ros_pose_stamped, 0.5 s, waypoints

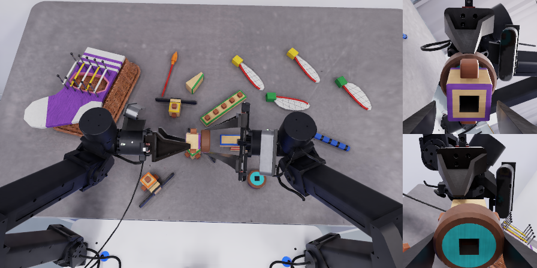R 233 -25 216, 1 100 0, 87 -1 49, 51. L 223 26 213, 0 -100 -2, -50 -2 87, 47. Camera -12 -14 824, 39 1 -92, 3 -100 0
right_pose: {position: {x: 0.2326, y: -0.0254, z: 0.2164}, orientation: {x: -0.357, y: -0.609, z: -0.613, w: 0.355}}
right_gripper: {position: 0.0512}
left_pose: {position: {x: 0.2230, y: 0.0259, z: 0.2127}, orientation: {x: 0.690, y: -0.185, z: 0.178, w: 0.677}}
left_gripper: {position: 0.0469}

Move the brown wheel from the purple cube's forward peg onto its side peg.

right_gripper: {position: 0.0364}
left_pose: {position: {x: 0.2235, y: 0.0112, z: 0.2132}, orientation: {x: 0.689, y: -0.183, z: 0.180, w: 0.677}}
left_gripper: {position: 0.0456}
